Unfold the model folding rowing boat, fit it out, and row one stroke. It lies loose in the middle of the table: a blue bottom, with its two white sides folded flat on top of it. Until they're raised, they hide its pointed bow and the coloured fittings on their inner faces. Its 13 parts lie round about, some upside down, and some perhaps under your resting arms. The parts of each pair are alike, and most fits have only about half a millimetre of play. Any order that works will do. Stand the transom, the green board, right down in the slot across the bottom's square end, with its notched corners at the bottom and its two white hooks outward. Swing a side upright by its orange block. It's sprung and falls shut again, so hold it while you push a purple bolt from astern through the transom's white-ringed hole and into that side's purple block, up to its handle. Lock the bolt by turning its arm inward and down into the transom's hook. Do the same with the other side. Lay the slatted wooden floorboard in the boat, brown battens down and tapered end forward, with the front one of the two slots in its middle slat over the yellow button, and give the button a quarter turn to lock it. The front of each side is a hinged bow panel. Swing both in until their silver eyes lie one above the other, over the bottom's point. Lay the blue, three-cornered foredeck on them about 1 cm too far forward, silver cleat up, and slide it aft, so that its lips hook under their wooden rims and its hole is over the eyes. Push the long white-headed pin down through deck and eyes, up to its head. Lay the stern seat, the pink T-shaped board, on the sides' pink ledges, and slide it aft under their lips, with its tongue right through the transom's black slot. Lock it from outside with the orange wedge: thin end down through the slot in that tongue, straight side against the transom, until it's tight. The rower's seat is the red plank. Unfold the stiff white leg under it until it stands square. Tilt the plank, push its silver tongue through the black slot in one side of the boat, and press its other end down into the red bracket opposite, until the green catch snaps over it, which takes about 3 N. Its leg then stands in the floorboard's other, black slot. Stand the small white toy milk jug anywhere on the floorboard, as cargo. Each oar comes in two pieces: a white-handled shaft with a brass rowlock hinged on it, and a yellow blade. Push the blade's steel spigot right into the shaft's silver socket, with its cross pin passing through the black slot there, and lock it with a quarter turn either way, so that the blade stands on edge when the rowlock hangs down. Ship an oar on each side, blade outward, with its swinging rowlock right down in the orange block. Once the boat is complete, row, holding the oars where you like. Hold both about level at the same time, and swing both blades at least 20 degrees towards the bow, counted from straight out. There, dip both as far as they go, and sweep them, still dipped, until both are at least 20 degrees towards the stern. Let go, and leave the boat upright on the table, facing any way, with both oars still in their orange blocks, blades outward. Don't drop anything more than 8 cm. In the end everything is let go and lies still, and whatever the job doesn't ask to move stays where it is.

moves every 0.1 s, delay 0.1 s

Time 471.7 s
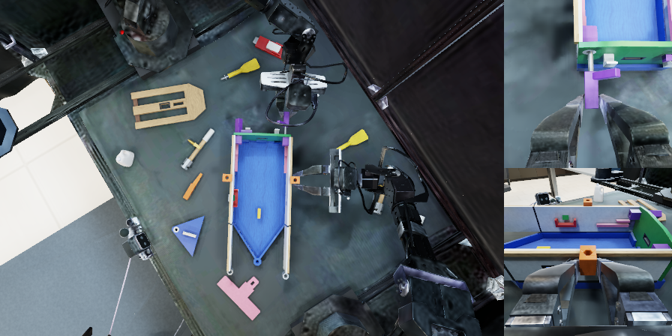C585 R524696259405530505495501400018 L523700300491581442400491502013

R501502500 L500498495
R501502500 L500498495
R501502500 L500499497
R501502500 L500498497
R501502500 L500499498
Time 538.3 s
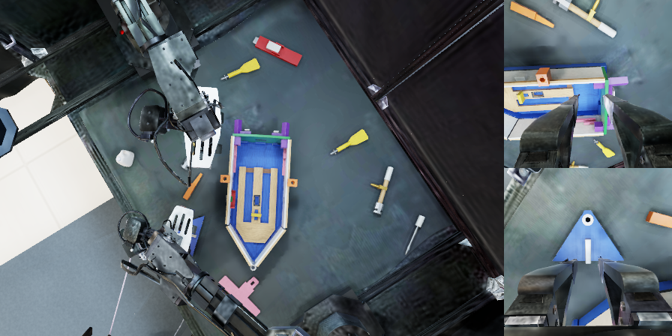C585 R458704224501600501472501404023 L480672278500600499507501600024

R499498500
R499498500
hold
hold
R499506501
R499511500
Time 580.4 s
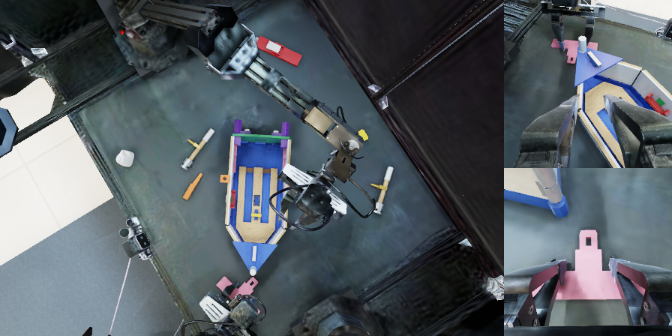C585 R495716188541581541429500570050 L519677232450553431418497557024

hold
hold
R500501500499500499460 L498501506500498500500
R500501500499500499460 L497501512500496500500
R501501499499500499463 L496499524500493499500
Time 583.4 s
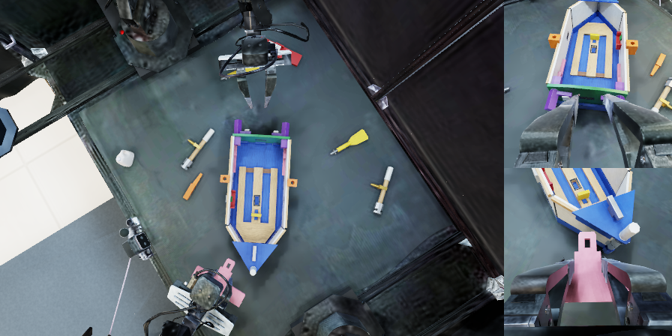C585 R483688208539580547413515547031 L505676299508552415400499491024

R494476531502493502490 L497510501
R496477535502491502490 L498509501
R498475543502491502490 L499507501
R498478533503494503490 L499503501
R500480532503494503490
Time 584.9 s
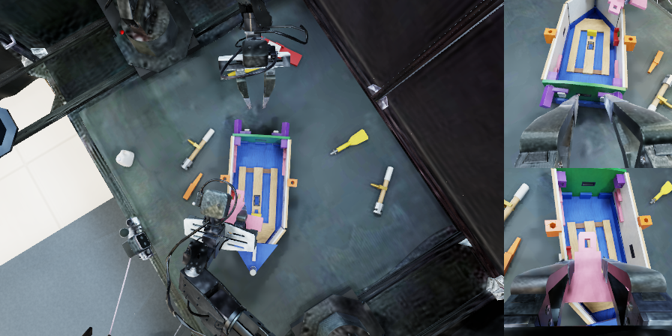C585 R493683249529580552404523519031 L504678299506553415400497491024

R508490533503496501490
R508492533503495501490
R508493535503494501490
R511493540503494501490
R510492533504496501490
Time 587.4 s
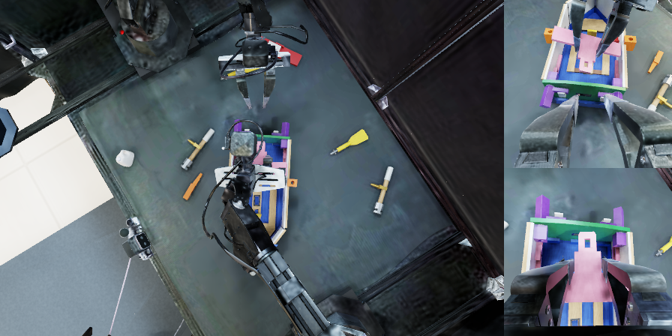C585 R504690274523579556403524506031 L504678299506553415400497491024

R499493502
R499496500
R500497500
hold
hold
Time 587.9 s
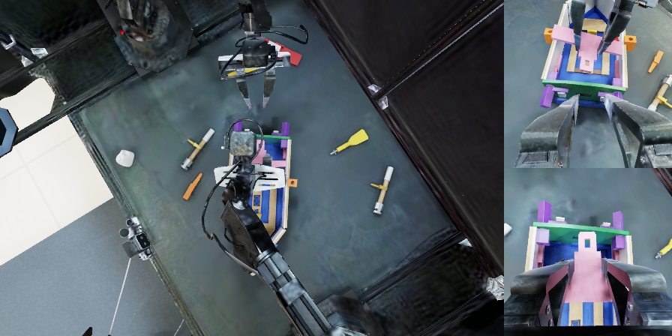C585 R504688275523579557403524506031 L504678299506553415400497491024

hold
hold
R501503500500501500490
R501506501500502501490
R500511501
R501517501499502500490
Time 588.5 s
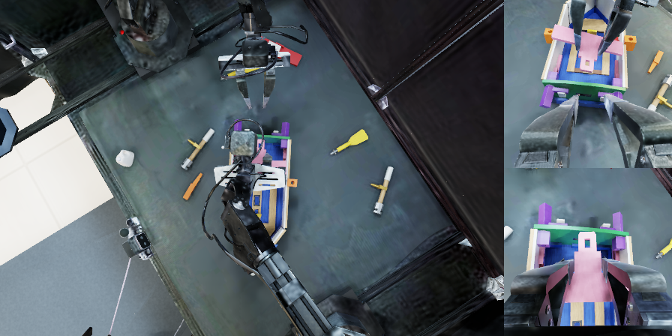C585 R504688275522578558403522508031 L504678299506553415400497491024

R502523499
R503529498
R503530497498500499490
R504531496497500500490
R505530495496500499490
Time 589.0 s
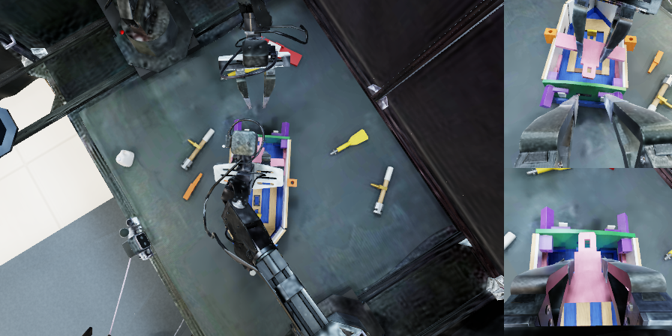C585 R503691277520577561402518510031 L504678299506553415400497491024

R505532494495500501490
R505533493495499504490
R504532492495499504490
R506533492495499505490
R506534491494499507490
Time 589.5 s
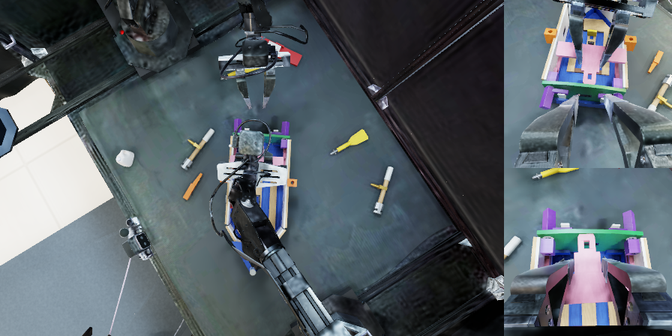C585 R503693278510578562401505510031 L504678299506553415400497491024

R506533491494499505490
R506531491494500503490
R506531491494499502490
R507530491494499500490
R507528491494499498490
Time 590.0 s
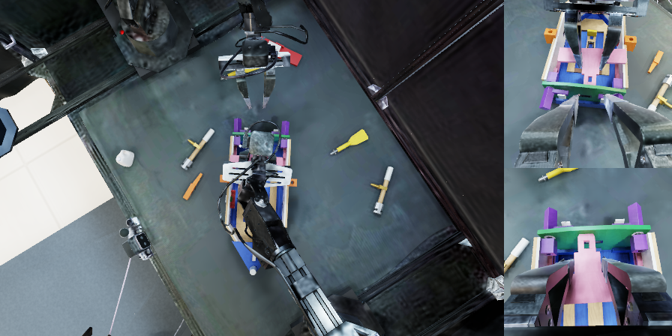C585 R503695278502578562401495509031 L504678299506553415400497491024

R506528490494499496490
R506528490494499495490
R507528490494499495490
R506528491494499495490
R506528491494499495490
R506527491494499495490
R506528491494499495490
R507528490494499495490
R506527491494499495490
R506528491494499495490
R506527491494499495490
R506527491494499495490
R506528491494499495490
R506527491494499495490
R507527491494499495490
R506528491494499495490
R500500500500500500490
R500500500
R501504499
R501505498
R501504499
R502506498
R502507498
R503510498498500498490
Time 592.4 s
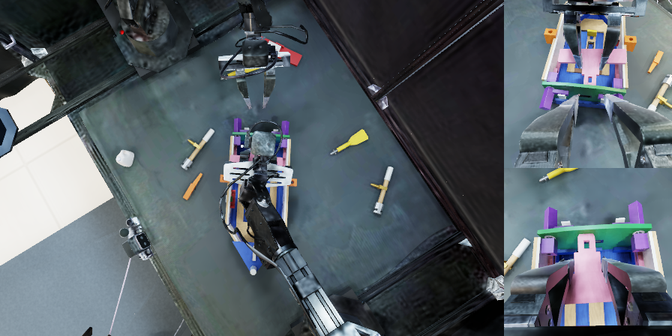C585 R503695278502578563401494510031 L504678299506553415400497491024

R503511498498500497490
R504513497497500497490
R504516497497500497490
R504518497496500496490
R505519496496500496490
R505521496496499496490
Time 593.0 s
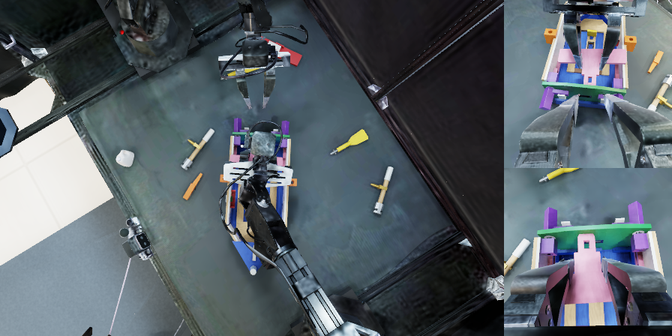C585 R503695278502578563401495510031 L504678299506553415400497491024

R506523496495500495490
R507526495495500495490
R507526495495499495490
R507529494495499494490
R508532494494499494490
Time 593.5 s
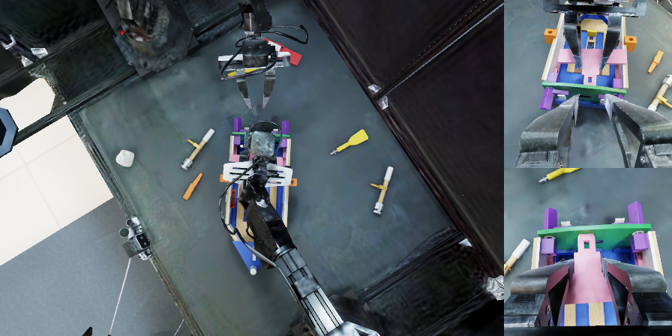C585 R503695279503577563401495510031 L504678299506553415400497491024

R509532494494500494490
R509534494493500494490
R510534496493500493490
R510534497493499493490
R510534499493499494490
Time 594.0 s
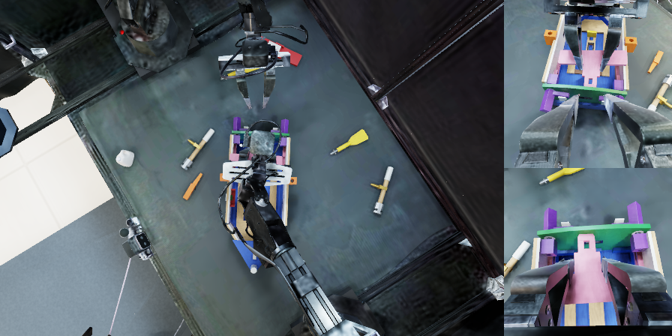C585 R502695280503577564401496510031 L504678299506553415400497491024

R510534499493500494490
R512534503493500494490
R513534505492500494490
R514534502492500494490
R515534501493501494490
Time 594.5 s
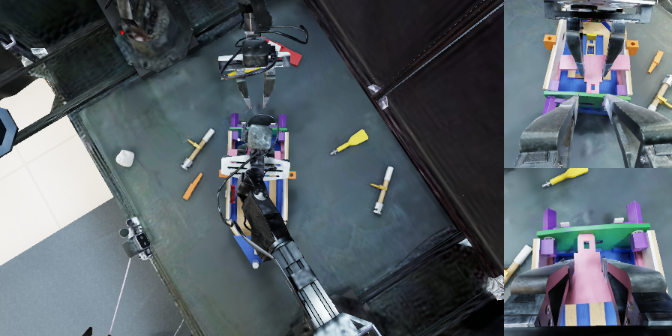C585 R501695283502577563400496508031 L504678299506553415400497491024

R515535502493501494490
R516534504493501494490
R517534503493501494490
R517535502493501494490
R518535502493502494490
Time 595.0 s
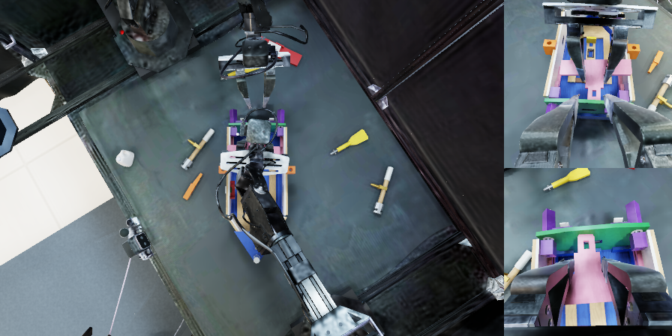C585 R501695286502577564400496508031 L504678299506553415400497491024

R517535500493501494490
R518535498493501494490
R517532497493502494472
R508516497496501497492
R502513496497499498500
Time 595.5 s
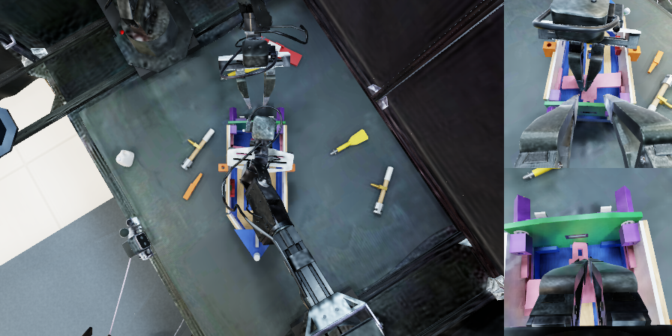C585 R506702286507580559401501510000 L504678299506553415400497491024

R500500500500500500500
R500500500500500500500
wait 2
R510492498500502500500
R520484496500504500500
R534470494500507500500
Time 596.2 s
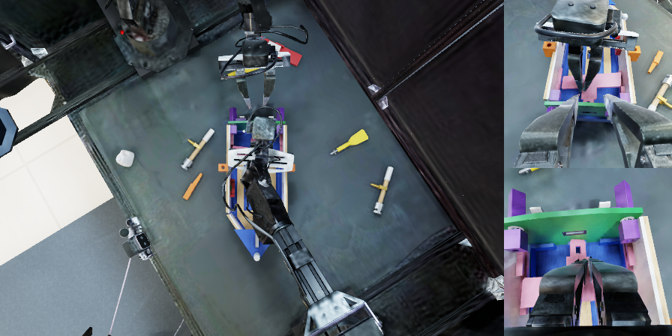C585 R509701285509581558401502512000 L504678299506553415400497491024

R543459493501510500500
R549456491501511501500
R550456490501511501500
R548467490500510500500
R545479490500509500500
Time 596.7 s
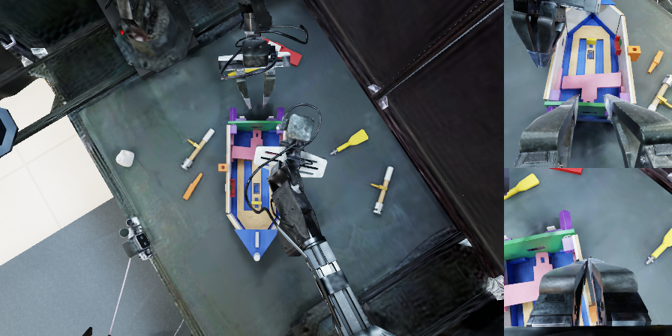C585 R527686282516580557403502525000 L504678299506553415400497491024

R538486490500508500500
R534498492500507500500
R529506493500506500500
R524510494500505500500
R520509495500505501500
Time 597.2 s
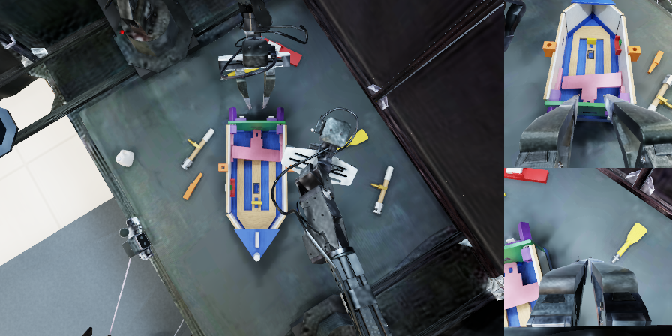C585 R542686279522581555406502535000 L504678299506553415400497491024

R517506496500504501500
R511503498
R508503498
R507505498
R507506498501502500500
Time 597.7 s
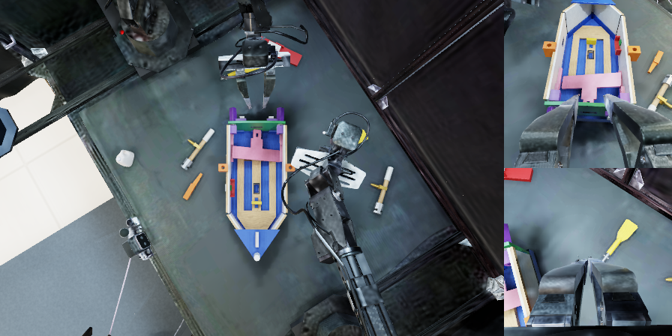C585 R546688278523581554407502537000 L504678299506553415400497491024

R507506498
R507507498
R507508498499502500500
R506506498
R504506498
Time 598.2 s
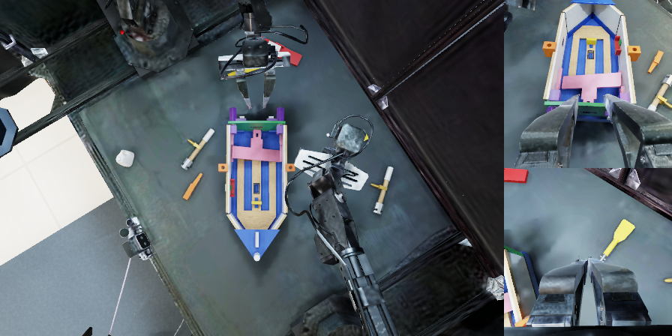C585 R547689278524580555408501539000 L504678299506553415400497491024

R503506498
R502505498
R502505498
R502505498
R502505499
R501504499
R501502500
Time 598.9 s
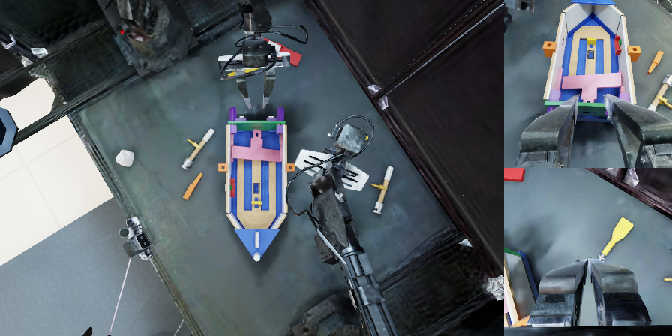C585 R548690278525580554408502540000 L504678299506553415400497491024

hold
hold
hold
R501495491 L500500497504501501521
R501491482 L500498495509502501521
R501482472 L501496491514504501513
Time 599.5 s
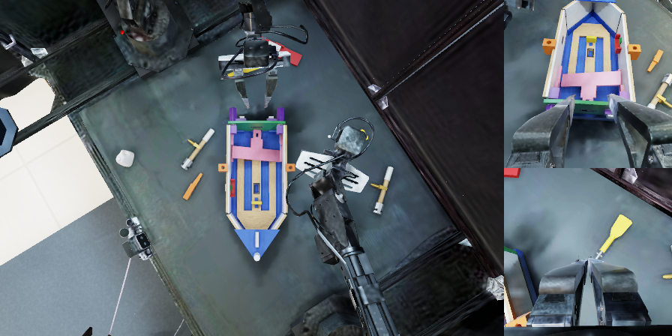C585 R549690274526581552409503541000 L504678299504559419401494490044

R500476467 L500495487516506501500
R498477470 L501495488514505500500
R496478469 L501498489515505499500
R496478466 L502500489516505500500
R496480468 L502501489515506500500
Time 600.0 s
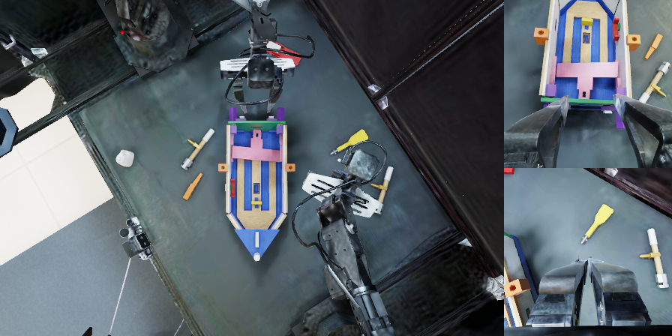C585 R551682261526581553409502542000 L504678296499574433401492493045

R496480468 L502503489515506500500
R497480466 L502506488517506501500
R496484471 L501505489514505501500
R496487477 L501509487516506501500
R496489480 L503512487519506501500
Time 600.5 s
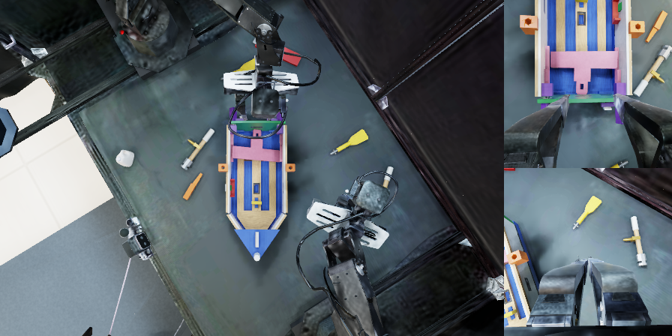C585 R551675248526581553409501542000 L504681293492587452401489496045

R496493487 L502517485522508502500
R495496494 L501519484522508502500
R495499499 L502523485522508502500
R495500499 L502524486522507501500
R495500500 L502515489514506500500
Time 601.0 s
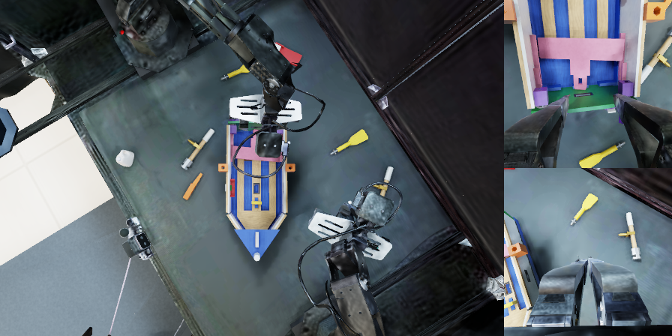C585 R552673245526581553409501542000 L504691288483597485401483500045

R495500500 L502513489511505499500
R496500500 L504513491510504499500
R497500500 L503512491510504500500
L501510491508504500500
L501507491506504499500
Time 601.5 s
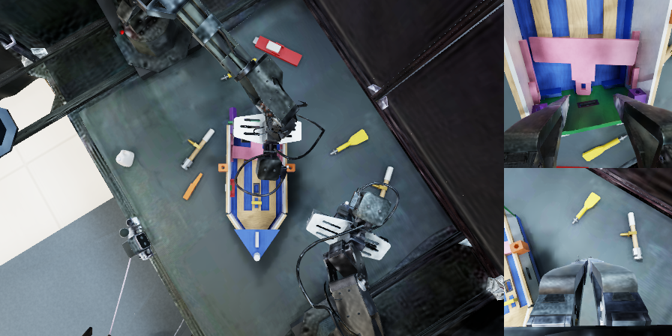C585 R550673245525581553408502540000 L504698286480598502402480501045

L502505493505503498500
L502504493504503498500
L502505493504502499500
L502505492504502499500
L502502493503502499500
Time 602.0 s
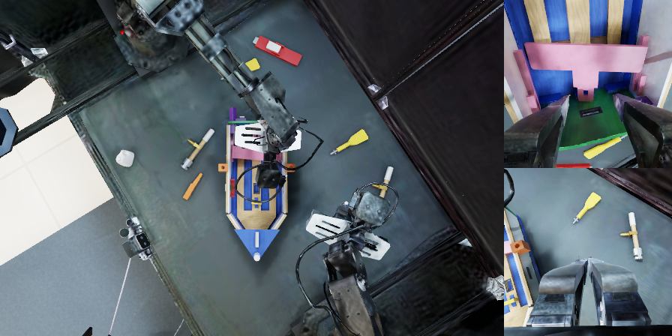C585 R550673245525581554408502540000 L505702285479597509402479501045

L501499494502503498500
L501497495500502498500
L501497495
L501496495
L501496495
L501497495
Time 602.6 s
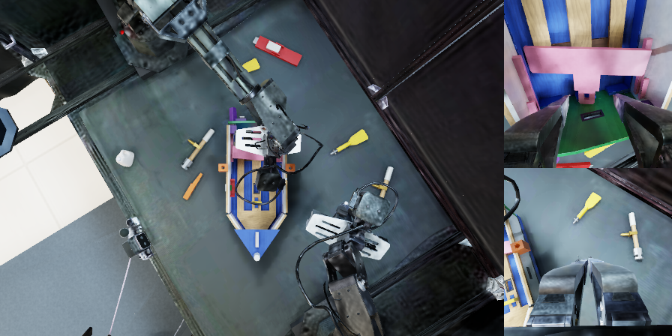C585 R550673245525581554408502540000 L505702284479597511402479502045

L501497497
L501498498
hold
hold
hold
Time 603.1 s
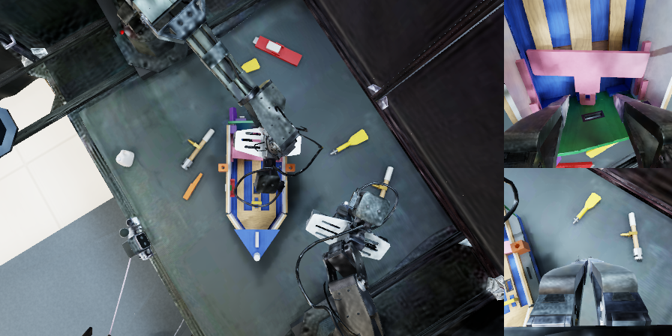C585 R550673245525581554408502540000 L505701283480597511402480503045

hold
L499503501
L499505501
L498510502499500499500
L496514503
L496511504
L496510504500500501500
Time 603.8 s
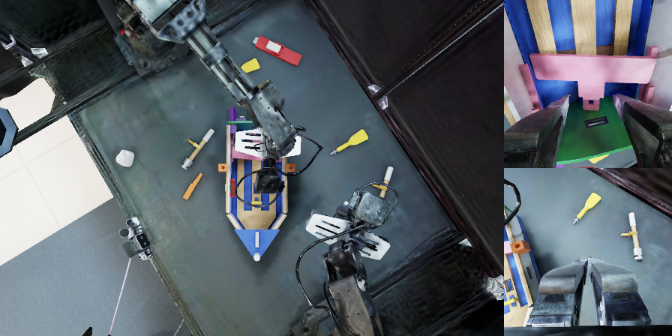C585 R550673245525581554408502540000 L506704283482598509402482503045

L495511504
L496509504
L496510504
L496511505
L495513505
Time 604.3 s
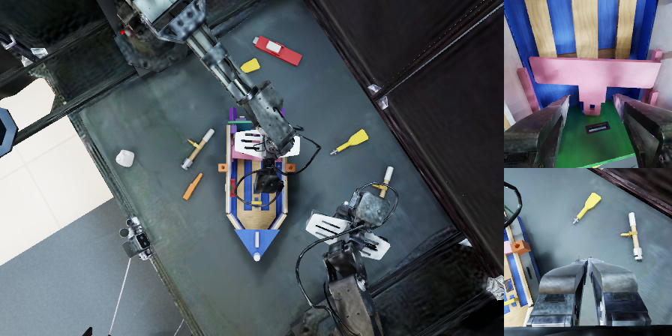C585 R550673245525581554408502540000 L505706283483598508402482503045

L495513505
L495512505
L495511505
L495509505
L495507505
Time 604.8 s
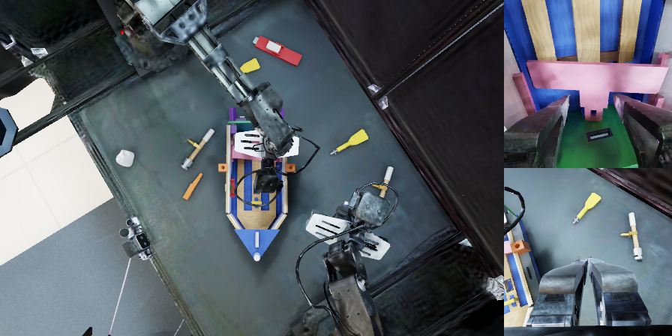C585 R550673245525581554408502540000 L505708283483598508402482502045

L495506505
L496506504
L497505503
L498503502
L499501502
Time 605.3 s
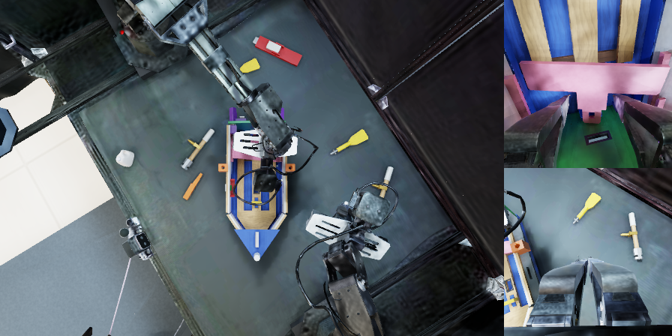C585 R550673245525581554408502540000 L504710284481598509402481503045

hold
hold
hold
L500500500500500500460
L500500500500500500460
L501500500500500500469
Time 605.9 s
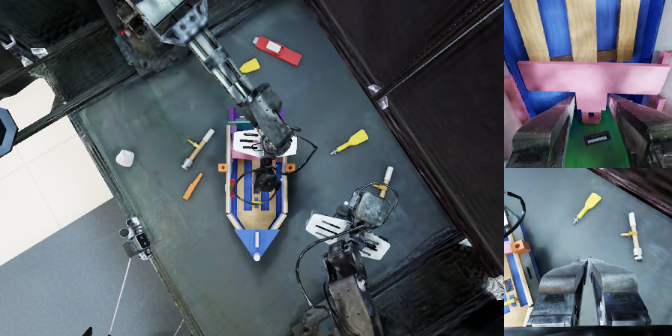C585 R550673245525581554408502540000 L504710284481598509402481503031

L501500500500500500470
L501500500500500500470
L500500500500500500470
L500498499501499502490
L499497499502499504490
L499497499503498505490
L500496498503498505490
L500495498503498505490
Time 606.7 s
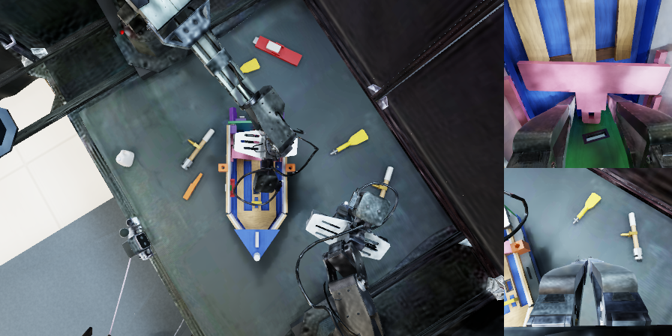C585 R550673245525581554408502540000 L503709284476596512403476502031

L500495497503498505490
L500496497502498504490
L501496498502498503490
L501497498
L501498498
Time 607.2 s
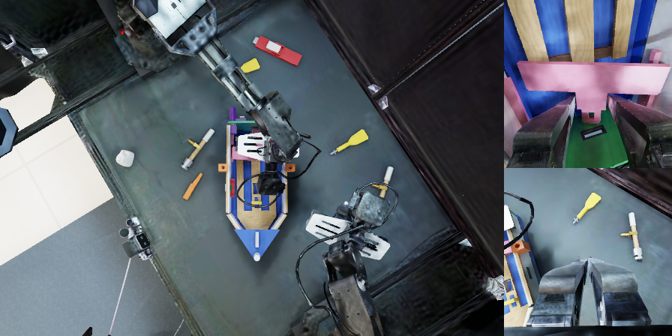C585 R550673245525581554408502540000 L503708284471594516404471499031

L501498498
L501498498
L501498498
L501499499
L501499499
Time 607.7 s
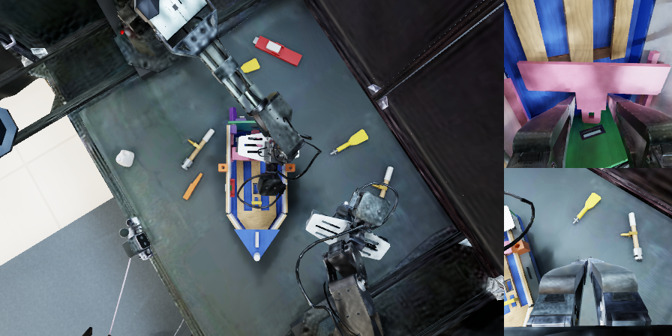C585 R550673245525581554408502540000 L503708284470594515405470499031

L502499499
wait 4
L500499500
L499497500500500501490
L499494499
L499493500501500502490
